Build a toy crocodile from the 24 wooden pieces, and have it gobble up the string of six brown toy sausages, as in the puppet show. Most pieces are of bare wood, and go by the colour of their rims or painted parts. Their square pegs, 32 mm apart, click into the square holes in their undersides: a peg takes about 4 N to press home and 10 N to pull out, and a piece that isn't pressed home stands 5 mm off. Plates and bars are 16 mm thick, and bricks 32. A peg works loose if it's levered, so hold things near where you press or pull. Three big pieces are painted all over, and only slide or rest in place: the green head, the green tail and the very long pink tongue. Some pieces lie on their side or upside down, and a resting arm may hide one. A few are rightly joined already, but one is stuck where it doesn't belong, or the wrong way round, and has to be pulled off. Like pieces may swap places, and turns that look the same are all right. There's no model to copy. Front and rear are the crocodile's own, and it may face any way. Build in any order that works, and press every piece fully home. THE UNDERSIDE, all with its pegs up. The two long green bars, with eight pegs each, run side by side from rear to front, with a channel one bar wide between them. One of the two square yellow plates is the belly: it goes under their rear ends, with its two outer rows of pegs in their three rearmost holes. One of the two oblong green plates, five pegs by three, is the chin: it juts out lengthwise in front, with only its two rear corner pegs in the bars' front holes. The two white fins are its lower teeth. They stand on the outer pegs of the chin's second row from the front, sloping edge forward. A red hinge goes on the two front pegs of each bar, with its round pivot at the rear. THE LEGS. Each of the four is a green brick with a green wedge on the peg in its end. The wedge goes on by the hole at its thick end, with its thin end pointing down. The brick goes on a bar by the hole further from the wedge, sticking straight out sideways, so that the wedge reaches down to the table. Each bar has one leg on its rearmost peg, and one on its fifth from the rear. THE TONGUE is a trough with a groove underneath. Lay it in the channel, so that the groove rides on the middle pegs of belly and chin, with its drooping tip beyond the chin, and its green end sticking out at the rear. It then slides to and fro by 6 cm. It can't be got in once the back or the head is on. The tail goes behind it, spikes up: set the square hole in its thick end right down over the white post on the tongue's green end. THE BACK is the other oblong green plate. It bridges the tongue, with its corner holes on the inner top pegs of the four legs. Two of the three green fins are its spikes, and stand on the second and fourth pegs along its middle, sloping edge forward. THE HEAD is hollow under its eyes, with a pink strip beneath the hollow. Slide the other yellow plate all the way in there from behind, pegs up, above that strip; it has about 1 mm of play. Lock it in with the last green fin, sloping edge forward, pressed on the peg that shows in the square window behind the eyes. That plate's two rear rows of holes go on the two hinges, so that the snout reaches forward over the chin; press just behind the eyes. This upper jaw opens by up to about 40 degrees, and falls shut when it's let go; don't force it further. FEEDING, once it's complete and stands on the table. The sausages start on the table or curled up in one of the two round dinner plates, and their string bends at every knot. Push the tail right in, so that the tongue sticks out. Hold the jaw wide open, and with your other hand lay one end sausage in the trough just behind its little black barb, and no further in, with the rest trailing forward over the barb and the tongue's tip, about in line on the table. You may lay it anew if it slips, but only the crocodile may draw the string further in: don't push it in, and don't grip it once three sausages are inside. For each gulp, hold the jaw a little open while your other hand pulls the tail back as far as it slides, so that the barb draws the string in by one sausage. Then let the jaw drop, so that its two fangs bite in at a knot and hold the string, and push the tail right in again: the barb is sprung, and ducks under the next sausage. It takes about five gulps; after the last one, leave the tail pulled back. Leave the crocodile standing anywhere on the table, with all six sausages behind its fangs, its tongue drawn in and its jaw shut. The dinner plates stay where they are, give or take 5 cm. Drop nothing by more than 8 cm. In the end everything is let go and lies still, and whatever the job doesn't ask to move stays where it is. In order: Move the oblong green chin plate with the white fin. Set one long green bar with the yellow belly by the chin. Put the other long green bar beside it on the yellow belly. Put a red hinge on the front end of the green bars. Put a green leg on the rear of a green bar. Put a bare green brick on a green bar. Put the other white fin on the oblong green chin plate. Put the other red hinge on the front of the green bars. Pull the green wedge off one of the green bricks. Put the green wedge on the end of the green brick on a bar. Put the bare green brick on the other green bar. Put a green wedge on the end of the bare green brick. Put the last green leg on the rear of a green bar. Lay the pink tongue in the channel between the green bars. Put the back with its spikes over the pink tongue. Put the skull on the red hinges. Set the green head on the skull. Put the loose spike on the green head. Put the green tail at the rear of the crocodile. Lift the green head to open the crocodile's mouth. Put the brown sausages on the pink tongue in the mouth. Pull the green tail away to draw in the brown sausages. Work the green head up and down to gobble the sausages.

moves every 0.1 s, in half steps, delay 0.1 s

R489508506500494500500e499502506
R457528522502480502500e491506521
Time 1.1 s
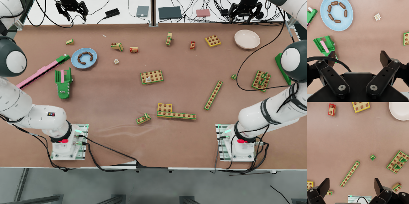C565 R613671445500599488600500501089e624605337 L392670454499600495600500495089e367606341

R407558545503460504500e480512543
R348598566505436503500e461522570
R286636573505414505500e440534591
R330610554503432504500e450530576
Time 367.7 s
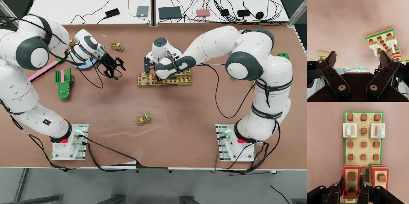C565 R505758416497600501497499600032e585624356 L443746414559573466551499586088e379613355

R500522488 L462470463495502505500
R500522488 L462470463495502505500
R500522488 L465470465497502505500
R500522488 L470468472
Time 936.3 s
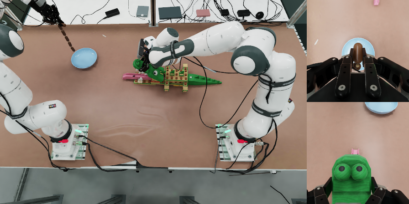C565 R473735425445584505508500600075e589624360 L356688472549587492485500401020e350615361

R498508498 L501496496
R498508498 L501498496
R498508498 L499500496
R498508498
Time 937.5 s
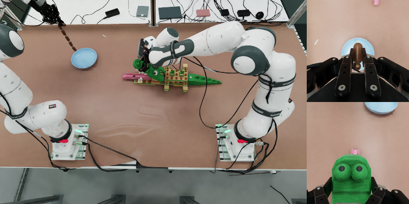C565 R473735425445584505508500600075e589624360 L357687471549587492485499401020e350615361

R498508498
R498508498
R498508498
R498508498
R498508498
R498508498
R498508498 L497502494e501496494
R498508498 L494502475e505486475
R498508498 L488504445500496500490e511472448
R498508498 L479506412e520456416
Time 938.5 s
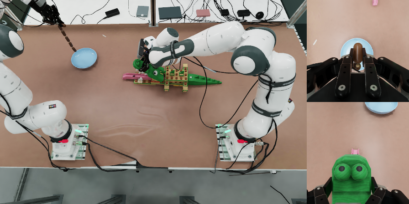C565 R473735425445584505508500600075e589624360 L357688469549587491485498401020e351613357

R498508498 L475510380502494500490e529446389
R498508498 L478516358504494499490e538444367
R498508498 L484522347506492499490e542448357
R498508498 L493526352508492497490e545458360
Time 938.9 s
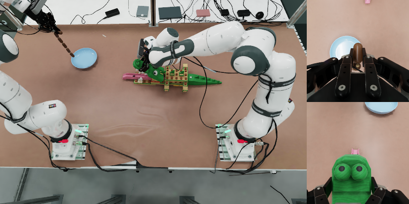C565 R473735425445584505508500600075e589624360 L352690451548587491489496401020e354608345

R498508498 L502526372508492497490e541470379
R498508498 L507520410507494495490e532482411
R498508498 L510510454507496495490e521490447
R498508498 L510500488507498495490
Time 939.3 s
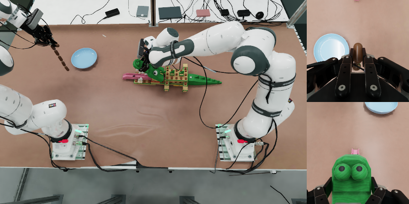C565 R473735425445584505508500600075e589624360 L351695433547588493492497400020e359604330

R498508498 L509496509507500493490
R498508498 L508492517507500493490
R498508498 L507492519507500493490
R498508498 L507492519507500493490
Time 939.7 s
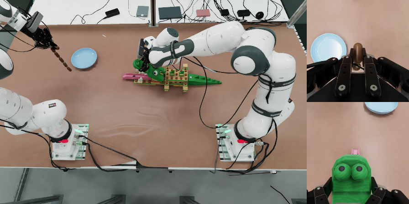C565 R473735425445584505508500600075e589624360 L352695432547588494492497400020e360603328

R498508498 L506492515505500493490
R498508498 L504496512
R498508498 L501498508
R498508498 L501498506
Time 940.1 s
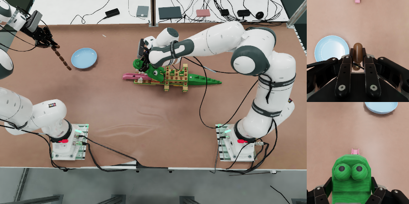C565 R473735425445584505508500600075e589624360 L352694434550587496492500400020e360603328

R498508498 L501500506
R498508498 L501500504
R498508498 L499500504
R498508498 L499500504
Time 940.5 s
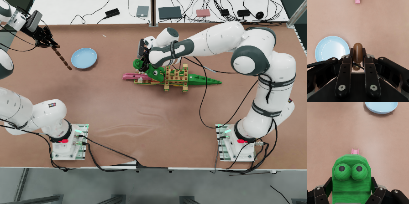C565 R473735425445584505508500600075e589624360 L353694434550587496492500400020e360603328

R498508498 L499500504
R498508498 L499500504
R498508498
R498508498
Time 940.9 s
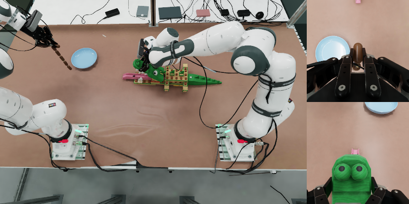C565 R473735425445584505508500600075e589624360 L352694435550587496492500400020e360603328

R498508498
R498508498
R498508498 L501498496
R498508498 L501498496
R498508498 L501498496
R498508498
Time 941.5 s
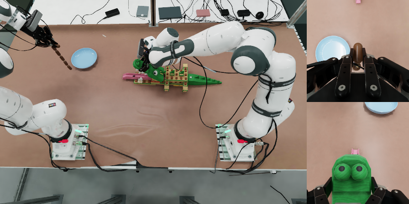C565 R473735425445584505508500600075e589624360 L352694435550586496492500400020e360603329

R498508498
R498508498 L514522496
R498508498 L526544496500500498490
R498508498 L540566494
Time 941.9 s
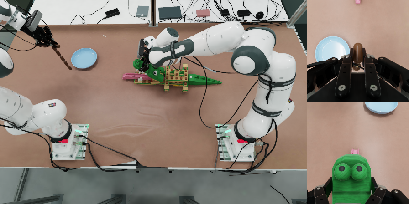C565 R473735425445584505508500600075e589624360 L353695434550586495492499400020e360604329

R498508498 L548582495501500496490
R498508498 L560586496501500494490
R498508498 L568584492501500494490
R498508498 L560570494
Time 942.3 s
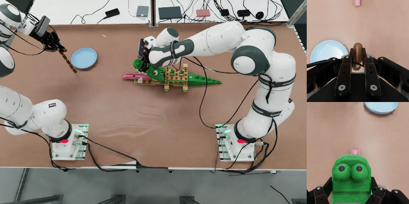C565 R473735425445584505508500600075e589624360 L361705434554584494492498400020e360604331

R498508498 L564564493503500495490
R498508498 L570562492503500493490
R498508498 L565558491503500493490
R498508498 L569564488503500493490
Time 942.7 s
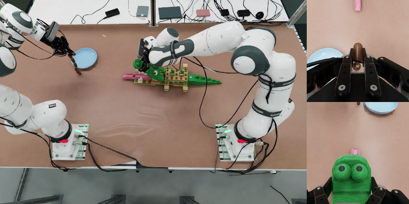C565 R473735425445584505508500600075e589624360 L371713434557582494492498400020e361604333

R498508498 L571566488503500493490
R498508498 L565564489
R498508498 L569566486501500494490
R498508498 L571568488501500492490
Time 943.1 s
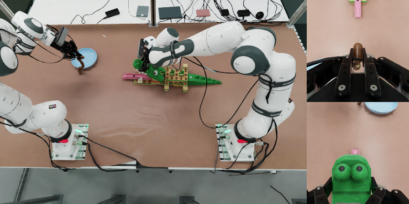C565 R473735425445584505508500600075e589624360 L382720433561579494492499400020e361605336

R498508498 L569566488503500490490
R498508498 L569568488503500490490
R498508498 L571570486501500490490
R498508498 L567568486501500490490
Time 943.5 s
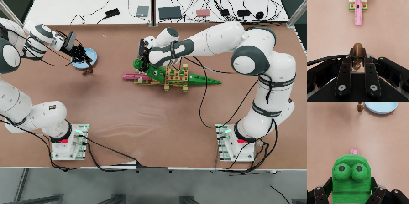C565 R473735425445584505508500600075e589624360 L393728432567574494492499400020e361606341

R498508498 L571566486501500492490
R498508498 L575564485501500492490
R498508498 L568558484501500494490
R498508498 L574552481
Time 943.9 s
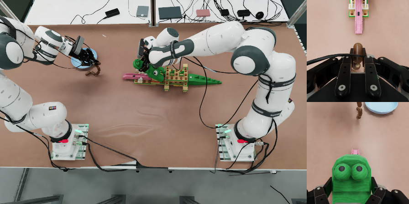C565 R473735425445584505508500600075e589624360 L405735432572569493492499400020e362608347

R498508498 L578548481502500498490
R498508498 L570540482
R498508498 L572534480
R498508498 L576530479
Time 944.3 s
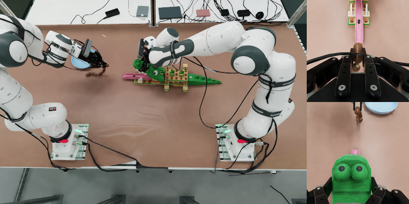C565 R473735425445584505508500600075e589624360 L418739431574567493492499400020e363609351

R498508498 L564526481
R498508498 L568524482
R498508498 L564524483
R498508498 L561524485
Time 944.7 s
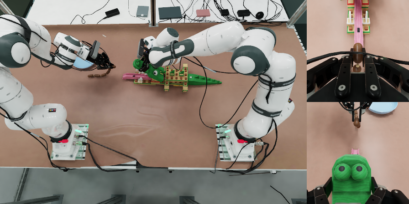C565 R473735425445584505508500600075e589624360 L429740429574567493491500400020e366610352

R498508498 L543522488
R498508498 L535520493
R498508498 L530518496499496504490
R498508498 L528518496499496504490
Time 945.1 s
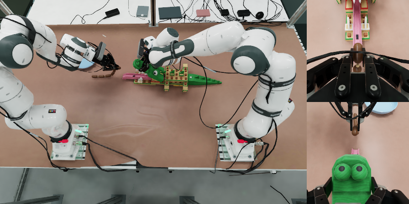C565 R473735425445584505508500600075e589624360 L436741428574567493490501401020e368610353

R498508498 L528518496499496504490
R498508498 L523518495499496506490
R498508498 L521518495499496506490
R498508498 L520518495499496506490
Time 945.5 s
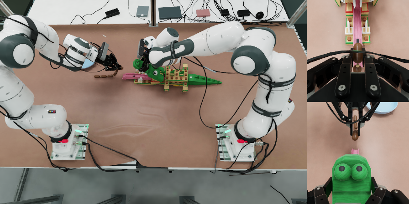C565 R473735425445584505508500600075e589624360 L440741428574567493490501401020e369611354

R498508498 L518516495499496506490
R498508498 L518518495499496506490
R498508498 L512516496499496506490
R498508498 L506516497499496506490
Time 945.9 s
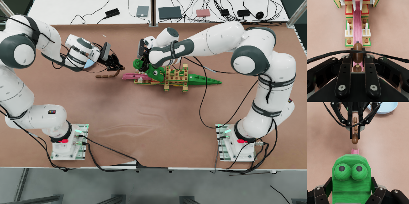C565 R473735425445584505508500600075e589624360 L443742427574567493490501401020e369611354

R498508498 L499516496499496506490
R498508498 L497516496499496506490
R498508498 L497516496499496506490
R498508498 L499514494499496504490
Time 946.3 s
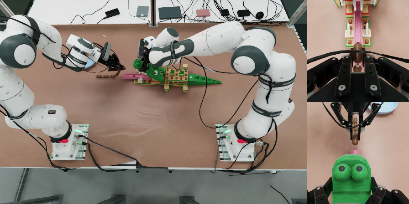C565 R473735425445584505508500600075e589624360 L443742428574567494491501400020e370611355

R498508498 L499510494
R498508498 L497506494
R498508498 L495502495
R498508498 L493500495
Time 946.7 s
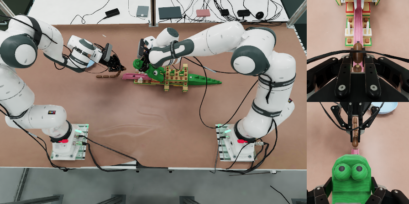C565 R473735425445584505508500600075e589624360 L444744427573568494492500400020e370612355

R498508498 L493500497
R498508498 L495498497
R498508498 L496496499
R498508498 L496496499
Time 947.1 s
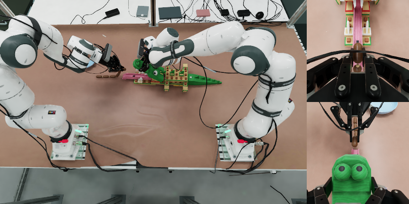C565 R473735425445584505508500600075e589624360 L443744427573568494492500400020e370612355

R498508498 L498496500
R498508498 L498496498
R498508498 L500496498
R498508498 L500496498
R498508498 L500496498
R498508498 L500496498
R498508498 L500496498
R498508498 L500496498
R498508498 L500496498
R498508498 L500496498
R498508498
R498508498
R498508498
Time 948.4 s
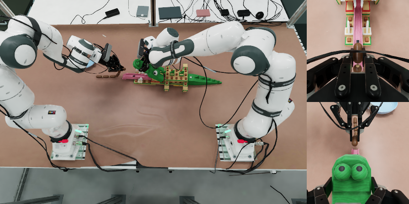C565 R473735425445584505508500600075e589624360 L443744427573569495492500400020e370611354

R498508498
R498508498
R498508498
R498508498 L524508499
R498508498 L548516497
R498508498 L564526497
R498508498 L571536502
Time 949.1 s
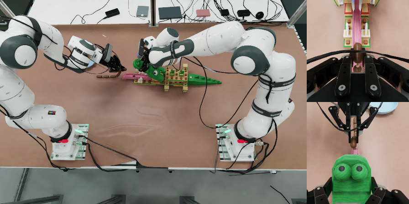C565 R473735425445584505508500600075e589624360 L447743425573568494492500400020e371612355

R498508498 L572546508
R498508498 L571552514
R498508498 L571556518
R498508498 L570558520
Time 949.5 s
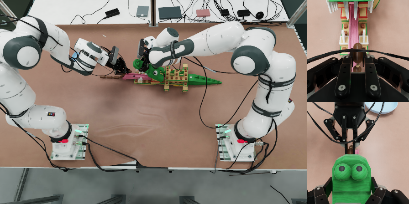C565 R473735425445584505508500600075e589624360 L455747423572569494492500400020e374613357

R498508498 L555548520
R498508498 L551544521
R498508498 L548538522
R498508498 L545536520
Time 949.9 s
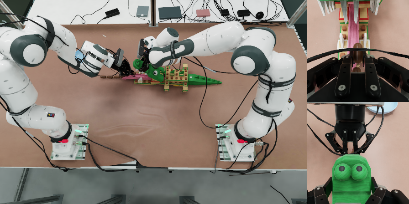C565 R473735425445584505508500600075e589624360 L461751423572569493491500400020e376617362

R498508498 L543534518
R498508498 L541532516
R498508498 L537532517
R498508498 L533528518
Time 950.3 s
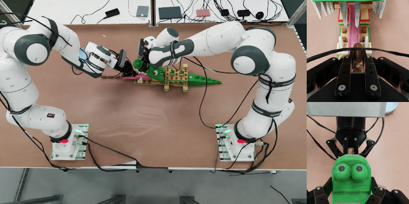C565 R473735425445584505508500600075e589624360 L465754423572569494491500400020e378618365

R498508498 L531530518
R498508498 L529534516
R498508498 L527532516
R498508498 L523528517
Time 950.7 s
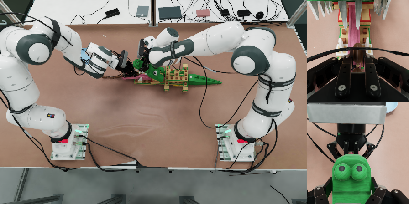C565 R473735425445584505508500600075e589624360 L466755423572569494491500400019e379620366

R498508498 L521524517
R498508498 L519520518
R498508498 L518520516
R498508498 L518518516
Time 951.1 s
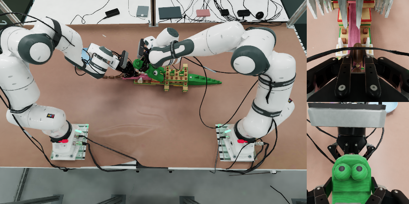C565 R473735425445584505508500600075e589624360 L467756424572569494491500400019e379621368

R498508498 L516518512
R498508498 L511516508
R498508498 L505510507
R498508498 L499502504
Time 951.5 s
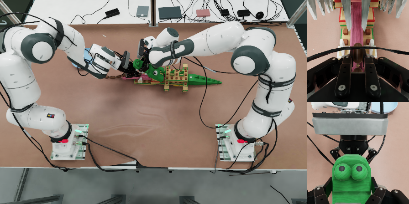C565 R473735425445584505508500600075e589624360 L470759425573569494492500400019e379623370

R498508498 L496496503
R498508498 L493498497
R498508498 L495498495
R498508498 L495498495
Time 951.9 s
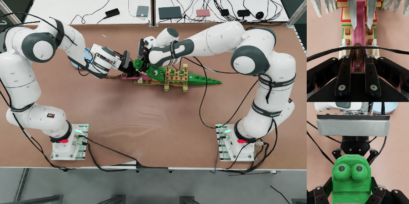C565 R473735425445584505508500600075e589624360 L469759426573568494492500400019e379623371

R498508498 L495498495
R498508498 L495498495
R498508498 L495498495
R498508498 L495498495
R498508498 L495498495
R498508498 L497498494
R498508498 L497496494
R498508498 L497496494
R498508498 L497498494
R498508498 L497496494
R498508498 L497498496
R498508498 L497498496
R498508498
R498508498
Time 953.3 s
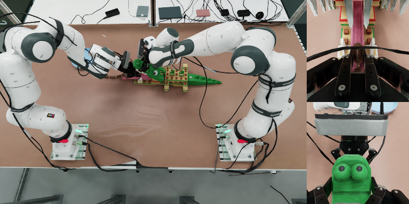C565 R473735425445584505508500600075e589624360 L469759425573568494492500400019e379623370

R498508498 L500496502
R498508498 L501498504
R498508498 L501498504
R498508498 L501498504
R498508498 L503498504
R498508498 L503498504
R498508498 L503498504
R498508498 L503498504
R498508498 L503498506
R498508498 L503500506498500500514
R498508498 L503500506498500500512
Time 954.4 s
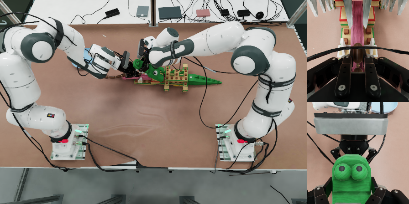C565 R473735425445584505508500600075e589624360 L469758425573568494492500400019e379623370

R498508498 L503500504498500500512
R498508498 L503500504498500500506
R498508498 L501500504
R498508498 L501502504
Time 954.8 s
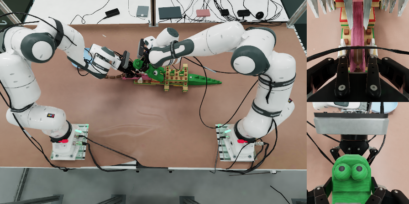C565 R473735425445584505508500600075e589624360 L469758425573568494492500400031e379623370

R498508498
R498508498
R498508498 L500504500
R498508498 L502504500
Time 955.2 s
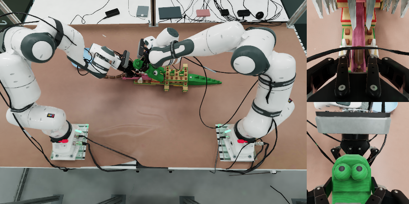C565 R473735425445584505508500600075e589624360 L469758426573568494492500400031e379623370

R498508498 L502504500
R498508498 L492494499
R498508498 L484486500
R498508498 L466470503500500500509
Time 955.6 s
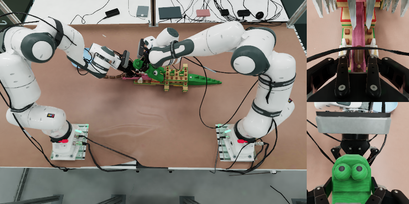C565 R473735425445584505508500600075e589624360 L468758426573568494492499400031e378622370

R498508498 L452454503502500500509
R498508498 L433436499502500500508
R498508498 L418424493
R498508498 L402406490500500502540
